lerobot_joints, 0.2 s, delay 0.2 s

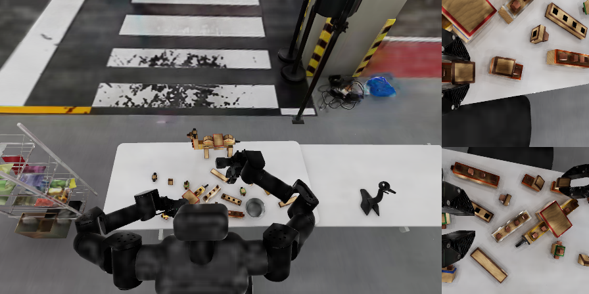R joints -53 -40 61 -106 14 48 81, 450 -126 230, -2 27 -96, 99 12 1, 21. L joints -43 55 -82 -104 12 23 -37, 307 115 56, -5 -50 -87, -99 10 -1, 31. Camera -94 -38 1429, 53 -4 -85, -4 -100 2
{"right_j1.pos": -52.7, "right_j2.pos": -40.4, "right_j3.pos": 61.1, "right_j4.pos": -105.6, "right_j5.pos": 14.5, "right_j6.pos": 47.6, "right_j7.pos": 80.7, "right_grip.pos": 22, "left_j1.pos": -42.5, "left_j2.pos": 54.5, "left_j3.pos": -82.2, "left_j4.pos": -104.1, "left_j5.pos": 12.2, "left_j6.pos": 23.1, "left_j7.pos": -36.8, "left_grip.pos": 32}

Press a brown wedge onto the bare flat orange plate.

{"right_j1.pos": -52.7, "right_j2.pos": -40.4, "right_j3.pos": 61.1, "right_j4.pos": -105.6, "right_j5.pos": 14.5, "right_j6.pos": 47.6, "right_j7.pos": 80.7, "right_grip.pos": 22, "left_j1.pos": -42.0, "left_j2.pos": 53.8, "left_j3.pos": -82.3, "left_j4.pos": -102.2, "left_j5.pos": 12.1, "left_j6.pos": 22.0, "left_j7.pos": -36.8, "left_grip.pos": 16}
